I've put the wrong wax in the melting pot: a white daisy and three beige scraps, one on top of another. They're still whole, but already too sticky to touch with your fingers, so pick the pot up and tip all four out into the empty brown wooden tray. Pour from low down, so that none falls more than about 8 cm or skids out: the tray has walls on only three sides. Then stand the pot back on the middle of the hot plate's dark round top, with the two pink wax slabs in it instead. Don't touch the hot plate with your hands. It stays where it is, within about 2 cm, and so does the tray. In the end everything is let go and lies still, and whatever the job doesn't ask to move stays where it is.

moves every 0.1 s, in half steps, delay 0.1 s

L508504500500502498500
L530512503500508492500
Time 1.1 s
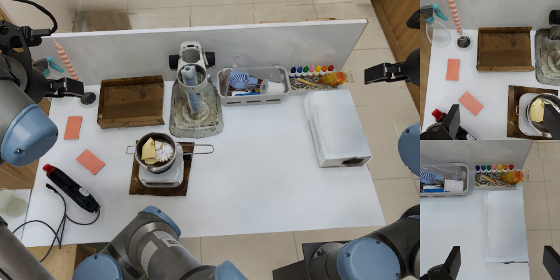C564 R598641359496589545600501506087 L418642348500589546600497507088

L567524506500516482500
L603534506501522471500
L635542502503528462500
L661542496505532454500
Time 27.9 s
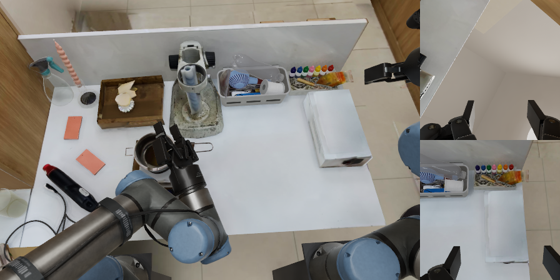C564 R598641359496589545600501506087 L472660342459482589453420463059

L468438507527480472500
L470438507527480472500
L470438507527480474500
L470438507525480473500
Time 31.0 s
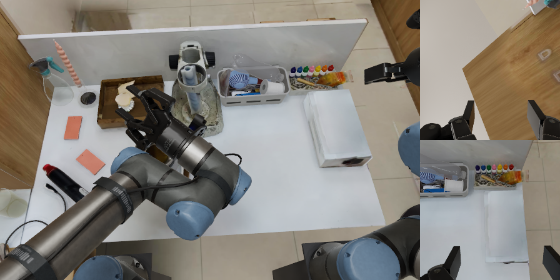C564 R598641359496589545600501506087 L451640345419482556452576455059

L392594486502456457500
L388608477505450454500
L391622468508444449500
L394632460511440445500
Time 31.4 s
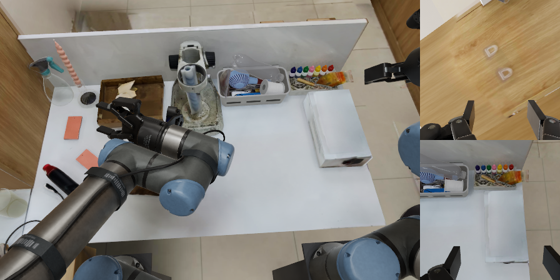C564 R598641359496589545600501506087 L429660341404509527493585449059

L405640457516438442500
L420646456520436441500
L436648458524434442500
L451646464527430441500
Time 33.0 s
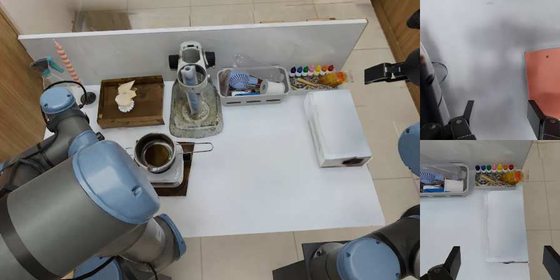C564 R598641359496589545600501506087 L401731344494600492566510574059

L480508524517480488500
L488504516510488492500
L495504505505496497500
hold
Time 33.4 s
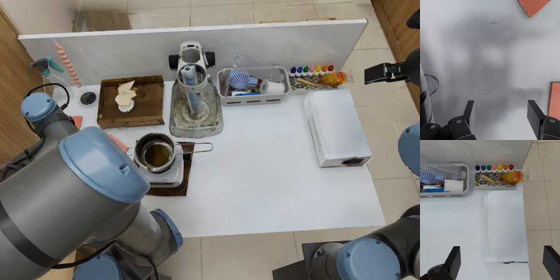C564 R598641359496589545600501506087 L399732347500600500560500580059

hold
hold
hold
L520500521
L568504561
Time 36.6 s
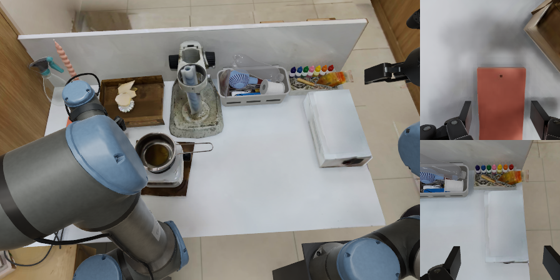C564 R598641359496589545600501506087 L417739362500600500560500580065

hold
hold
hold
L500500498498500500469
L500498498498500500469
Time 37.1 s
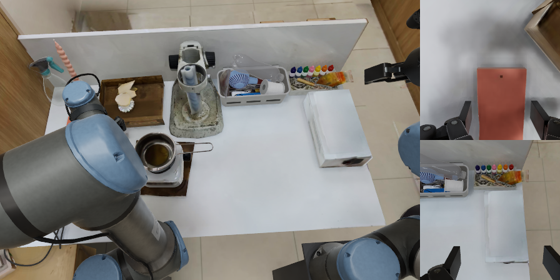C564 R598641359496589545600501506087 L417739361500600500560500580065

L500498498498500500469
L500498500500500500484
L500500502500500500485
L500500502500500500485
L502474500
L502448499500502498490
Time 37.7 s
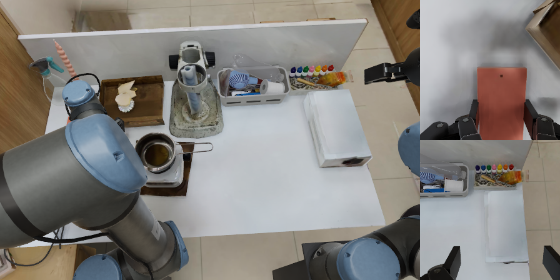C564 R598641359496589545600501506087 L417739361500600499560501580049

L516416494494508492490
L529404489488514489490
L543396484483516486490
L547396483481518483490
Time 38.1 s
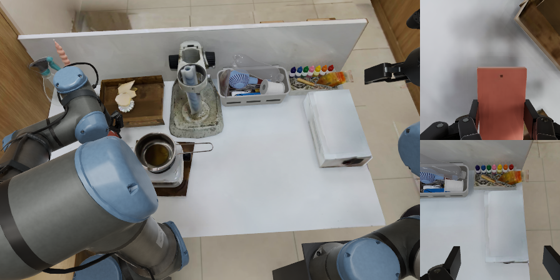C564 R598641359496589545600501506087 L420725359505600494564502577049

L548396481480518481490
L546396480482520481490
L546398480481518483490
L545400482481518483490
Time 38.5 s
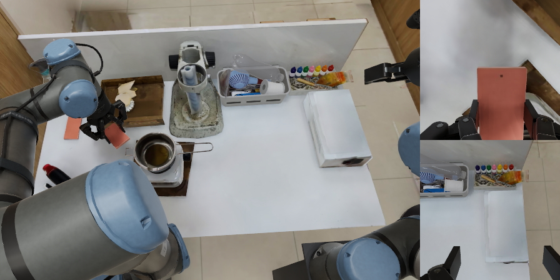C564 R598641359496589545600501506087 L430704355516597479574503567049

L539416485485516486490
L532434487489514487490
L518464494494508492490
L509482498
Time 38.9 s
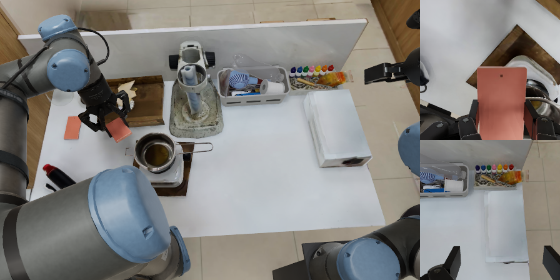C564 R598641359496589545600501506087 L436692353521593470579502561049

hold
hold
L554506482495506495490
L650518439485516486490
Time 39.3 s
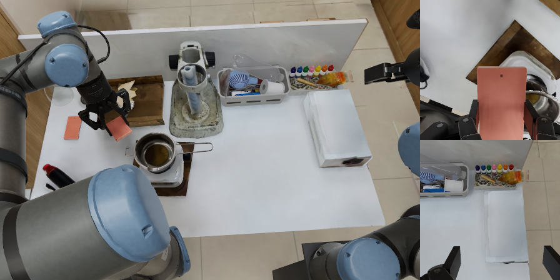C564 R598641359496589545600501506087 L436692353521593469580502560049

L687522415480520481490
L624514439486514488490
L536504478495504497490
hold
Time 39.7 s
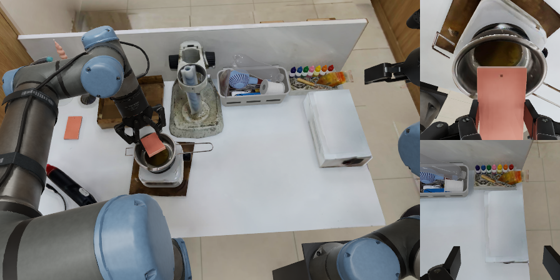C564 R598641359496589545600501506087 L460695342526587459585500553049

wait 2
L500510500
L500522498
L500530498
L501526496
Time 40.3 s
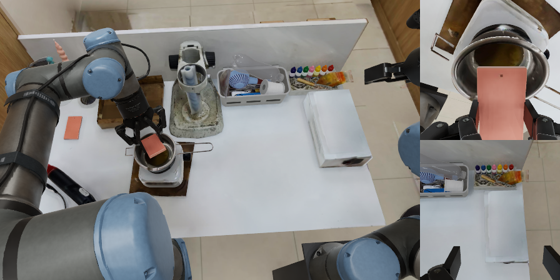C564 R598641359496589545600501506087 L460697342525587458585500553049

L500524498
L500522498
L500522500
L500518500
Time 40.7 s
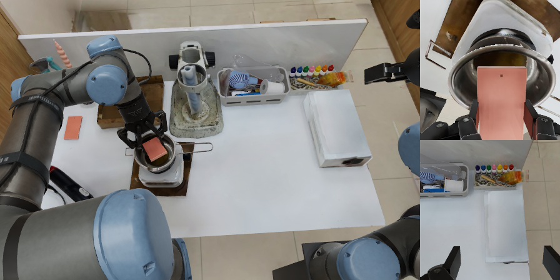C564 R598641359496589545600501506087 L460702341525587458585500553049

L500516500
L500514500502498499490
L500514500
L500514500
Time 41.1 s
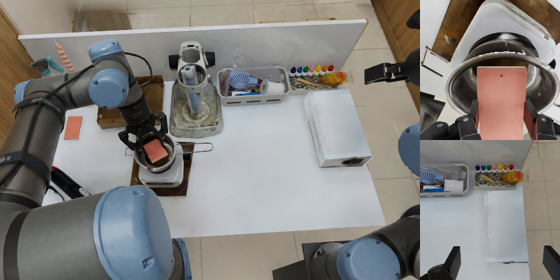C564 R598641359496589545600501506087 L460704341526587459585500553049

L500508500
L500508500
L500506500
L500510500
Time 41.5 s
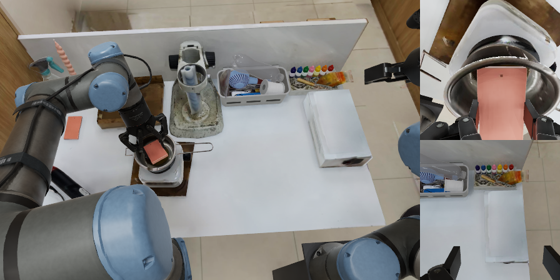C564 R598641359496589545600501506087 L460706341526588460584500554049

L500508500
L500508500
L500506500
L500506500
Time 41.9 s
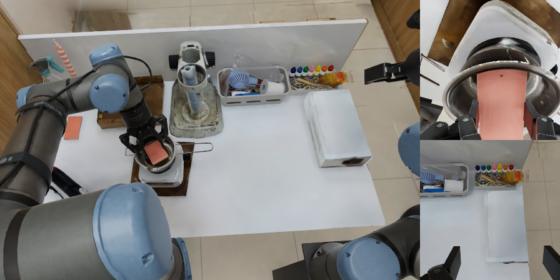C564 R598641359496589545600501506087 L461707341526588460584500554049

L500506500
L500506500
L500508500
L500506500
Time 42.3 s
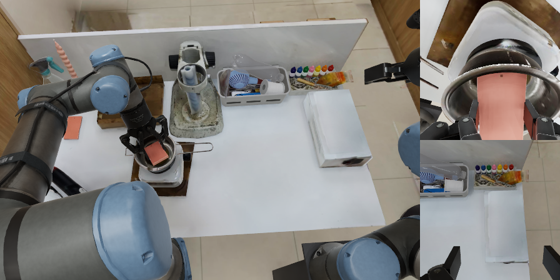C564 R598641359496589545600501506087 L461708341526588460584500554049

L500506500
L500506500
L500508500
L500506500
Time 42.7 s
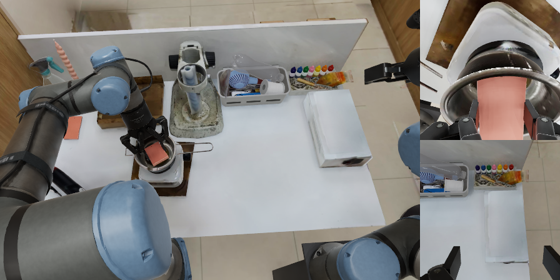C564 R598641359496589545600501506087 L461709341526588460584500554049

L500504500
hold
hold
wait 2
L500502502500500500514
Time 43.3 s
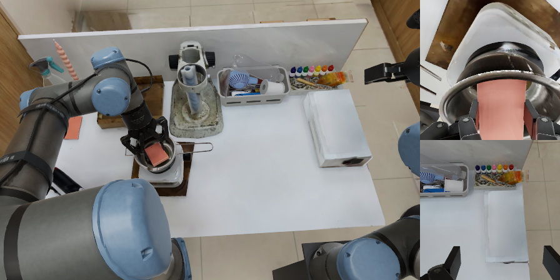C564 R598641359496589545600501506087 L461710341526588460584499554049

L500502502500500500510
L500502500500500500510
hold
hold
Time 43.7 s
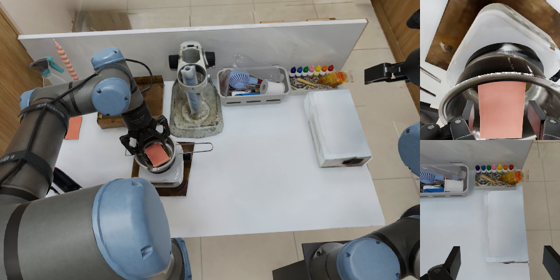C564 R598641359496589545600501506087 L460710341526588459584500554059

hold
L496470507
L493442513
L478408523506504501500
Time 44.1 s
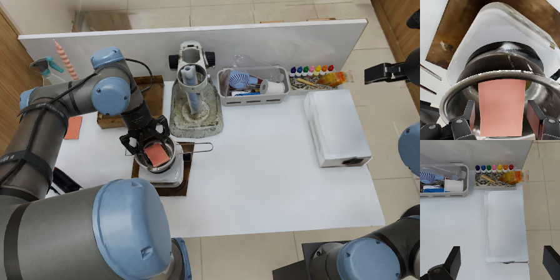C564 R598641359496589545600501506087 L460706342526588459584499554058

L466398529510506500500
L446402534525510500500
L434416536533512500500
L426428536541516500500
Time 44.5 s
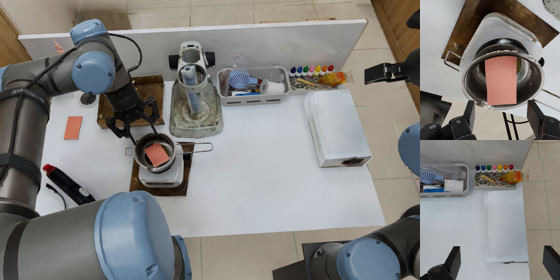C564 R598641359496589545600501506087 L454691347525591467587495550059

L425428538539516499500
L427428538539516499500
L427428538539514501500
L437440530535512500500
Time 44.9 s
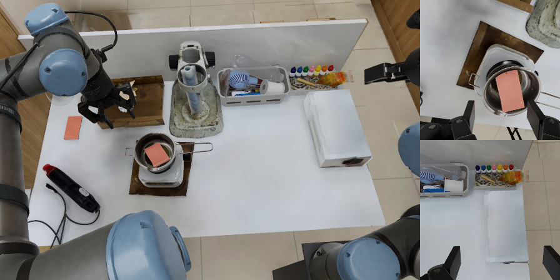C564 R598641359496589545600501506087 L440678353523596487591483538059

L449450525529510501500
L472472514515506499500
L488486507506502501500
hold
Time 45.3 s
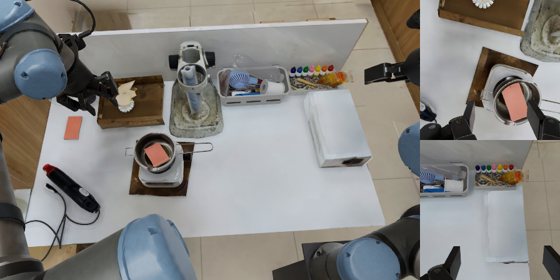C564 R598641359496589545600501506087 L432671357523597501593478530059

hold
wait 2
L497504503
L486516515504502501500
L467534533508504502500
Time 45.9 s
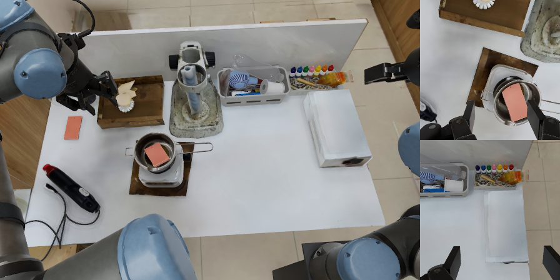C564 R598641359496589545600501506087 L432671358522598501593479530059

L447554549512506503500
L430572559513506505500
L419586565515508506500
L408598566517508508500
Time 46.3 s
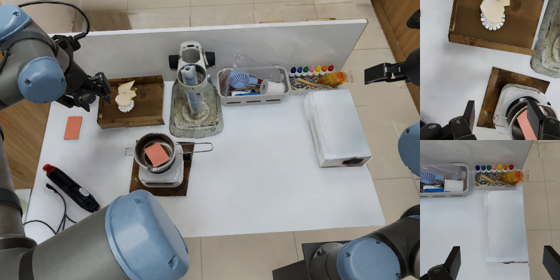C564 R598641359496589545600501506087 L420683368519598509595479525059

L403606563519510509500
L398612556520510511500
L398614548520512513500
L400614538519510515500
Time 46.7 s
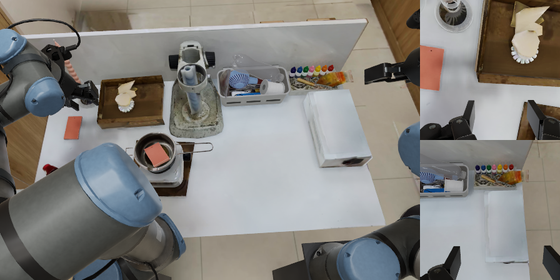C564 R598641359496589545600501506087 L402702379513597520597483516059

L407610527519510515500
L414604516517510514500
L422594508515510516500
L432582502513508515500
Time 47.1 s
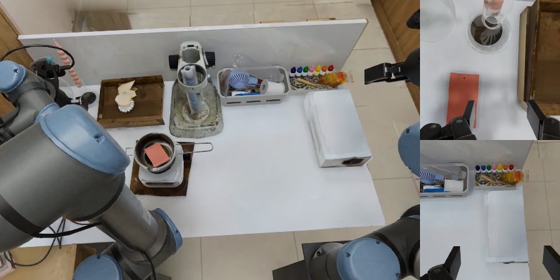C564 R598641359496589545600501506087 L386720383506595530599492508059

L443570497511508513500
L456558494510506511500
L468544494506504508500
L482526496503502505500
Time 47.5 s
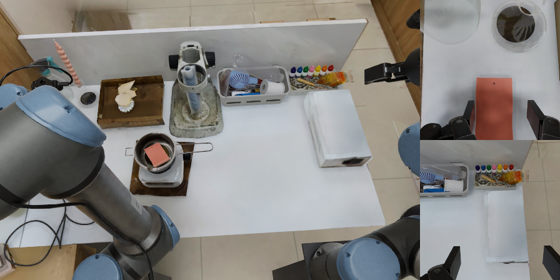C564 R598641359496589545600501506087 L378730382500593536600498504059

L492512498
L499504498
hold
hold
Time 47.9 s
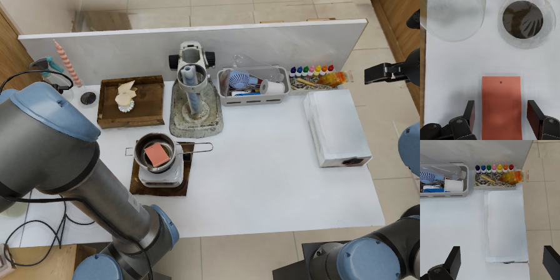C564 R598641359496589545600501506087 L377733382499593536600500503059

hold
L500506500500500500507
L500510498500500500507
L502512499502500500507
L502510499
L502510500
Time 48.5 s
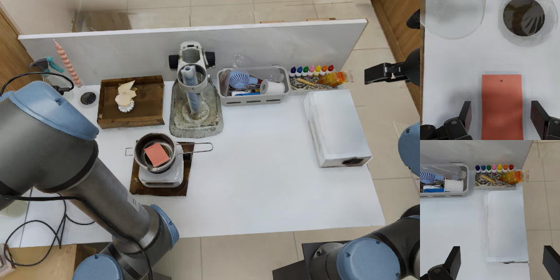C564 R598641359496589545600501506087 L377734382499593537600500503066

L500508500
L502508499
L502504499
L502506500
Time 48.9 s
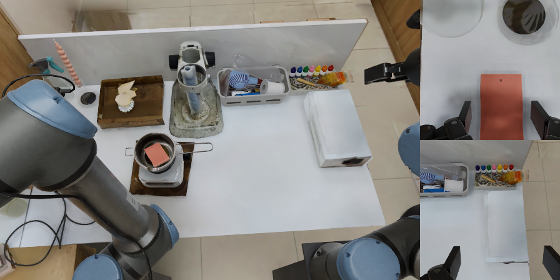C564 R598641359496589545600501506087 L377736381499593537600500503066

L500504502
L500506500
L500506500
L500506500
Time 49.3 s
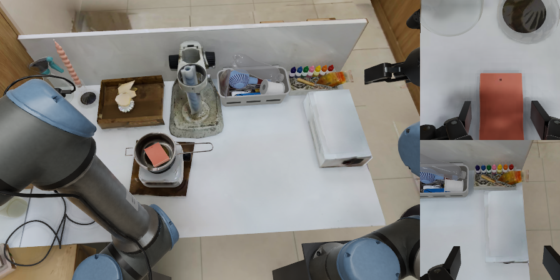C564 R598641359496589545600501506087 L377736381499593537600500503066

L500506500
L500506500
L500506500
L500506502
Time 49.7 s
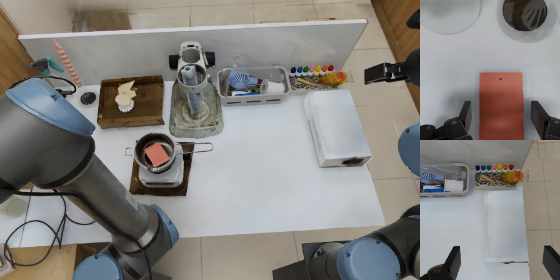C564 R598641359496589545600501506087 L377737381499593537600500503066

L500506500
L500504500
hold
hold
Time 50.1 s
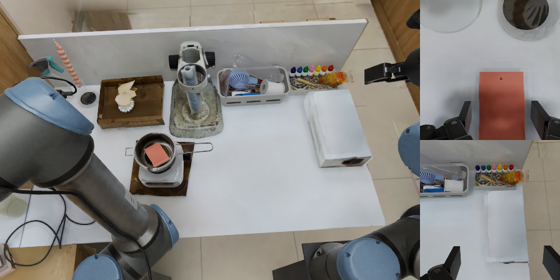C564 R598641359496589545600501506087 L377738381499593537600500503066

hold
hold
L500500500500500500468
L500500500500500500468
L500500500500500500468
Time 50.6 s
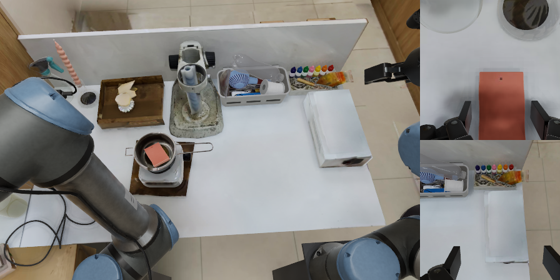C564 R598641359496589545600501506087 L377738381499593537600500503051

L502500500500500500483
L502500500500500500485
L502500500500500500485
L504470499496498499485
L507440498494496499490
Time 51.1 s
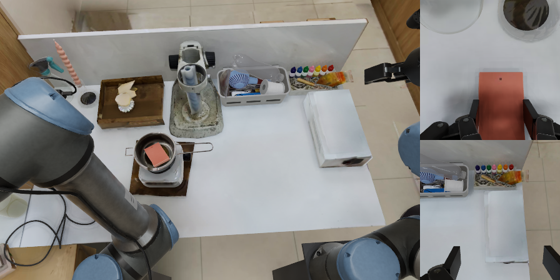C564 R598641359496589545600501506087 L378738381499593537600500504049

L516414494484486496490
L524416487477476494490
L532420485471468491490
L532422485471468491490
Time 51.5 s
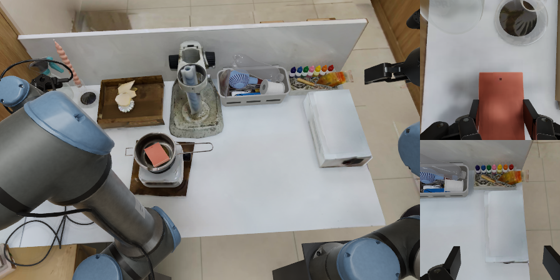C564 R598641359496589545600501506087 L381723379499597524599497516049

L532424485471468491490
L532422485471468493490
L528434486475472494490
L523446489479478495490
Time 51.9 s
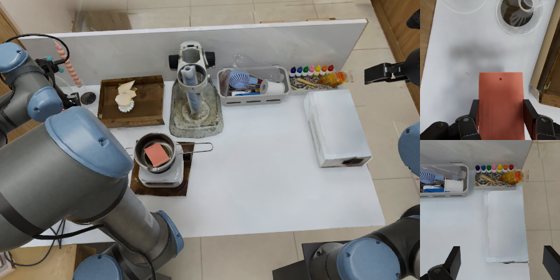C564 R598641359496589545600501506087 L387712376501600508594497534049

L512470495488488497490
L504486499496496499490
hold
hold
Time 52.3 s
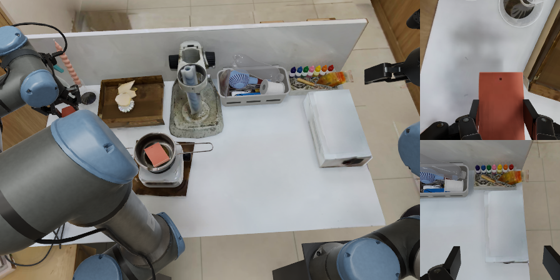C564 R598641359496589545600501506087 L389707375502600501591497541049

hold
hold
L519494498
L568484492499496498490
L639470478495492497490
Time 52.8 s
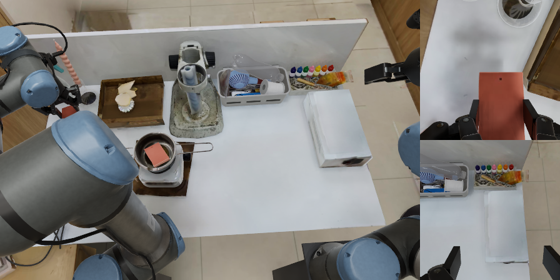C564 R598641359496589545600501506087 L391706375502600501591497541049

L698460455491490494490
L731456428489490495490
L733460402489488495490
L719466384488488497490
